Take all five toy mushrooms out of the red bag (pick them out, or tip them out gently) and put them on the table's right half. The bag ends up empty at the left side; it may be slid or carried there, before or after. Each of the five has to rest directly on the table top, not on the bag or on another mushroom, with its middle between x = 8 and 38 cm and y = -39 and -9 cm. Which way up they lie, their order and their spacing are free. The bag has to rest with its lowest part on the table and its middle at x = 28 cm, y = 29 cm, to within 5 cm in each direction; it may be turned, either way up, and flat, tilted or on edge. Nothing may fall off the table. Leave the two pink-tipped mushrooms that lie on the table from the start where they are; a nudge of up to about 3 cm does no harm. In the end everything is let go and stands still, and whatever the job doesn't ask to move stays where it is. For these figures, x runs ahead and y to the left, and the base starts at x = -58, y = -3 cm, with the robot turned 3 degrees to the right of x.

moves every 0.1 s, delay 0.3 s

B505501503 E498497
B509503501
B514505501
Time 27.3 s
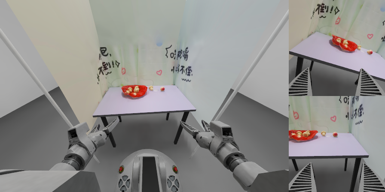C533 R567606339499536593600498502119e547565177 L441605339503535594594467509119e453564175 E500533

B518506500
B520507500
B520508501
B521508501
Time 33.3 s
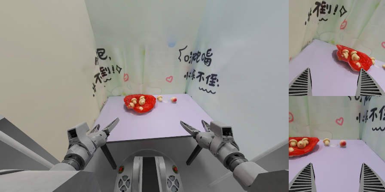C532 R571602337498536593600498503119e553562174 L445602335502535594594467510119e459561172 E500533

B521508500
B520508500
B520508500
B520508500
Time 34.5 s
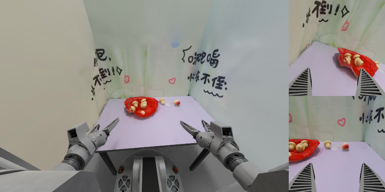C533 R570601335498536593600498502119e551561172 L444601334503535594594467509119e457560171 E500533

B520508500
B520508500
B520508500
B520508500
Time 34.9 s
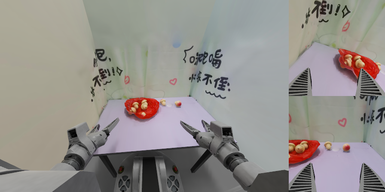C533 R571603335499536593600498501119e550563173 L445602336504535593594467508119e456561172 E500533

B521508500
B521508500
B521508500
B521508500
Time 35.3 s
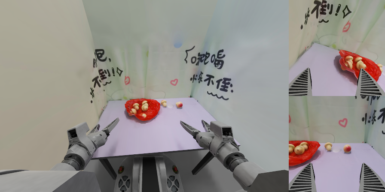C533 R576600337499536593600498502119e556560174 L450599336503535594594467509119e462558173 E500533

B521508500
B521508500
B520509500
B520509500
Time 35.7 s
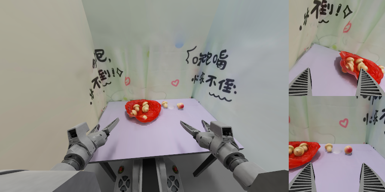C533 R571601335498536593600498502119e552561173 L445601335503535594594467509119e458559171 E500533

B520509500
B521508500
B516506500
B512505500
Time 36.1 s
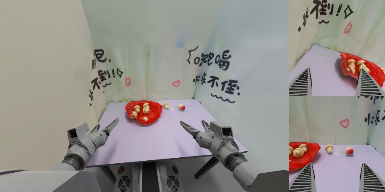C534 R572602336498536593600498502119e552562173 L446602335503535594594467509119e458560171 E500533

B507504500
hold
hold
hold
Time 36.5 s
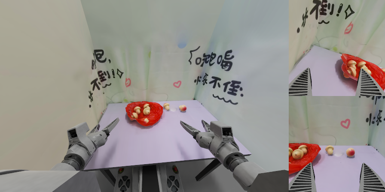C532 R573603337498536593600498503119e555563174 L448603336502535594594467510119e461562172 E500533

hold
R494503505499497501472
R489505509499494502472
R481506518497487504489
R476508525496482506500
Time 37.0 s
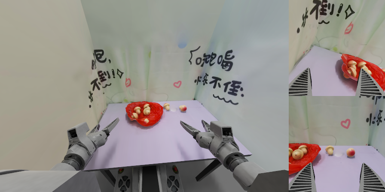C532 R573604337497536593600499503110e556565175 L448603336502535594594467510119e461562172 E500533

R473503536495479505500
R473501541494478503500
R467501548493479498500
R463503552492480495500
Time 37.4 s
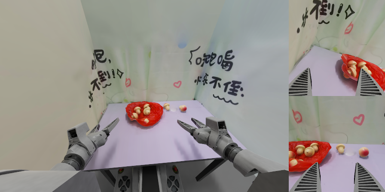C532 R565607344477540589597506523090e566581189 L448603336502535594594467510119e461562172 E500533

R458504553492481492500
R460504553493483491500e541497612
R467502548495487491500e532486596
R477501545496491491500
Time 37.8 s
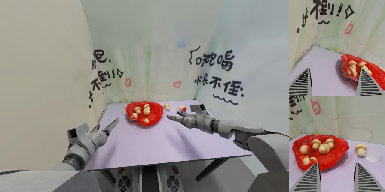C532 R549611360453551572586510549090e587600228 L448603336502535594594467510119e461562172 E500533

R476501542495493491500
R478501543495494489500
R484497545496496488500
R484492545496498488500
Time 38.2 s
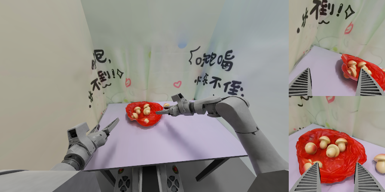C532 R531616375446563555576508565090e598595264 L448603336502535594594467510119e461562172 E500533

R485489542496502487500e491445571
R486485543497504486500
R487482544498506485500
R482486534497506485500e455451551
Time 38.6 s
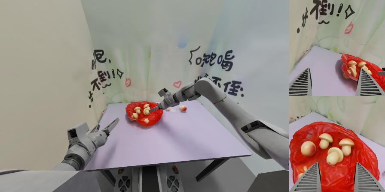C532 R519621386453577543571504570090e600579293 L448603336502535594594467510119e461562172 E500533

R485488529498506486500
R486488527500506489500
R488495514499504492500
R492498507499502495500e485477512
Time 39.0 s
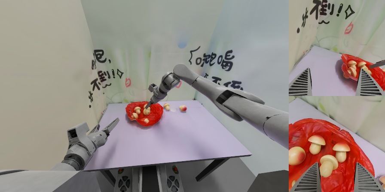C532 R514621398474588540576493564090e587561314 L448603336502535594594467510119e461562172 E500533

R497498504e499482507
R500491508
R501496503
hold
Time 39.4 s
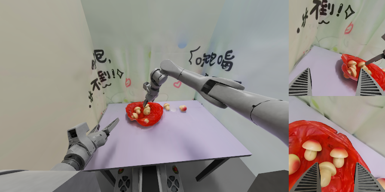C532 R510621402486591539578486561090e575553320 L448603336502535594594467510119e461562172 E500533

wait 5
R499507503
R498513506500501500500
R495524511500503500500
R493533514499503501500e492499501
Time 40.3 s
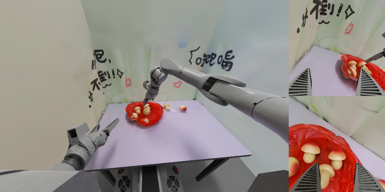C532 R510619404486590540579486560090e575551321 L448603336502535594594467510119e461562172 E500533

R492533513e493497502
R495520520
R495517514
R496516509
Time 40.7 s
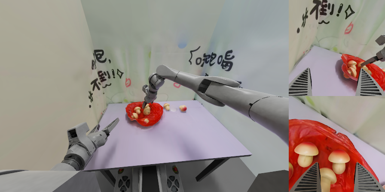C532 R508631407486591539580487558090e572552321 L448603336502535594594467510119e461562172 E500533

R497511507501501500493
R497507504501501500493
R499505502500500500460e500496502
R501503501500500499460e502494502
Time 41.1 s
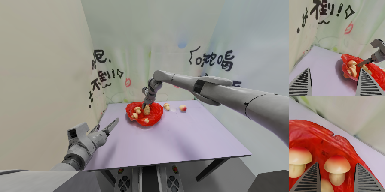C532 R507637412486591539581487558090e569552321 L448603336502535594594467510119e461562172 E500533

R499495504501500500460
R499497503501500500460
R500493501500500500460
R500487500
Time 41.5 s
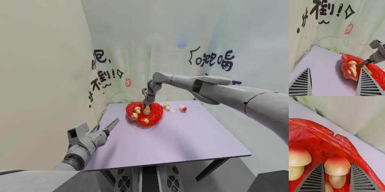C532 R506640412486591540581487557065e568551321 L448603336502535594594467510119e461562172 E500533

R501473500
R501463500
R501457502
R502455502
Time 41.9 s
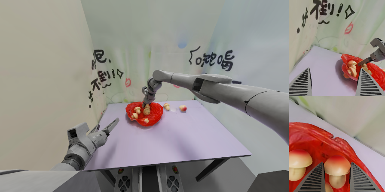C532 R506636413486591540581488557065e568549322 L448603336502535594594467510119e461562172 E500533

R502465501e505476506
R502477501e506479504
R502485505
R501493504
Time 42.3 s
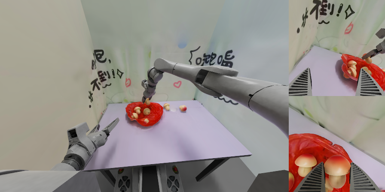C532 R506620412486591539581488557065e569542324 L448603336502535594594467510119e461562172 E500533

hold
hold
hold
hold
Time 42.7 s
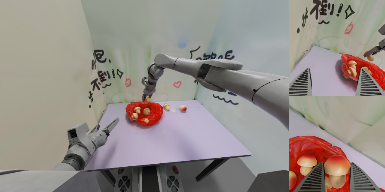C532 R506616413486591540581488557065e571538325 L448603336502535594594467510119e461562172 E500533

R508500497
R516500494500501500490
R533500487500505500490
R547501481500507500490
R560504478500509500490e562500483
R565504476499511500490e564495478
R568500479501512500490
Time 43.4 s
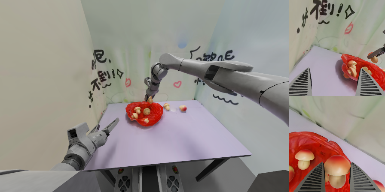C532 R515615409488591541583487554065e580539323 L448603336502535594594467510119e461562172 E500533

R567504479501511500490
R562518476500510500490
R556525478500510500490
R542532484500507500490e528505473
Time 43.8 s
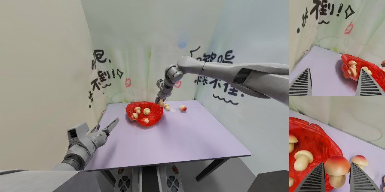C532 R539616399493591542590487542065e603539314 L448603336502535594594467510119e461562172 E500533

R530537489500504499490e519505480
R514529497
R505527498
R501523497
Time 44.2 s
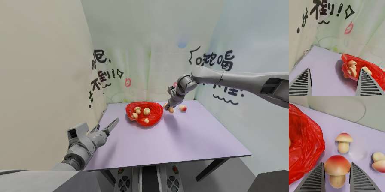C532 R559627391498591542594487532065e617543303 L448603336502535594594467510119e461562172 E500533

R501517499
R500509500500500500523
R500506500500500500523
R500503500500500500521
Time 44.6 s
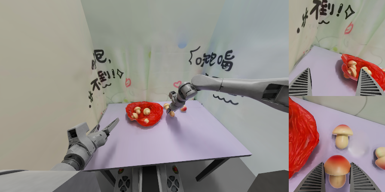C532 R561636391499591542594487531065e619545300 L448603336502535594594467510119e461562172 E500533

R499502500e501495501
Re501495501
R498496503
hold
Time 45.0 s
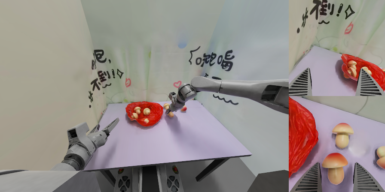C532 R562639390499591542594487531086e619546300 L448603336502535594594467510119e461562172 E500533

R500503498
R500502498
hold
hold
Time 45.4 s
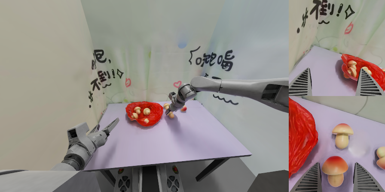C532 R561638391499590543594487531086e619545300 L448603336502535594594467510119e461562172 E500533

hold
hold
R498491500
R497482499
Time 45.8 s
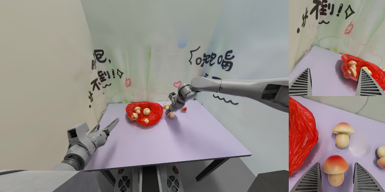C532 R561638391499591542594487531086e619545300 L448603336502535594594467510119e461562172 E500533

R494464500500499501500
R489450501500498502500
R468458505501497502505
R448473507501497502505
R433487507500496503500
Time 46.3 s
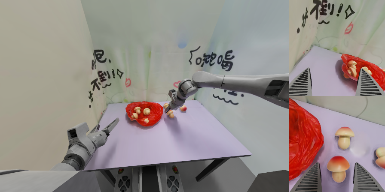C532 R558629389496591541594490531086e618542302 L448603336502535594594467510119e461562172 E500533

R430493508500496504500e464490531
R429496507499496504500e461489529
R428492509500496504500
R428495507500496503500
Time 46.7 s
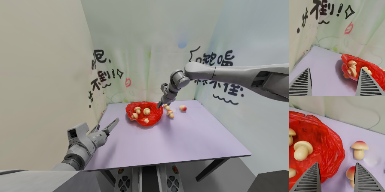C532 R538620390491591540593494535090e610538310 L448603336502535594594467510119e461562172 E500533

R428498505500497503500
R435499504500497503500
R443500502499498503500e458491512
R459500501e469487509
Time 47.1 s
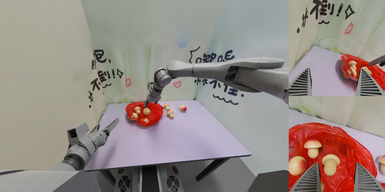C532 R510618393484591539592499540090e594535320 L448603336502535594594467510119e461562172 E500533

R472494505
R486496503
R495500501
hold
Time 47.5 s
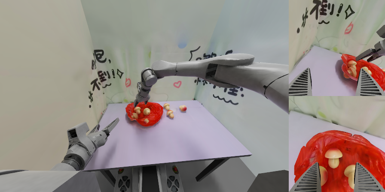C532 R490619394481591538591502541090e579533324 L448603336502535594594467510119e461562172 E500533

hold
hold
hold
R499507502500499500500
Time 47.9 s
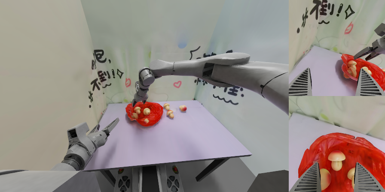C532 R488618394481590538591502541090e576533325 L448603336502535594594467510119e461562172 E500533

R497513505
R496526508500498499500
R493535511e482512500
R493536510e480513499
R492530511
R493525508
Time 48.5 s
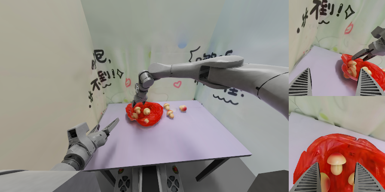C532 R487625398480590538590502543090e573535325 L448603336502535594594467510119e461562172 E500533

R495522506
R497515504500499499493
R499510501500499499493
R499506499500500500460
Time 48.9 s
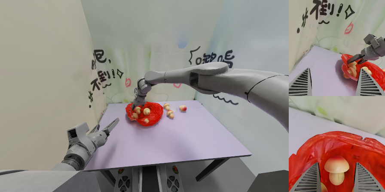C532 R484636402480590538590502543090e566540324 L448603336502535594594467510119e461562172 E500533

R501504499500500500460
R501502500500500499460
R501501501500500499460
R501495500500500499460
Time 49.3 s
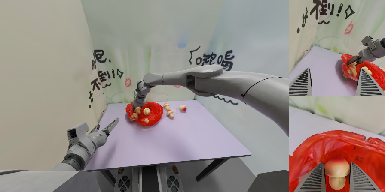C532 R483639403480590538590502543064e564542324 L448603336502535594594467510119e461562172 E500533

R502489499
R501474500
R500462501
R500455502
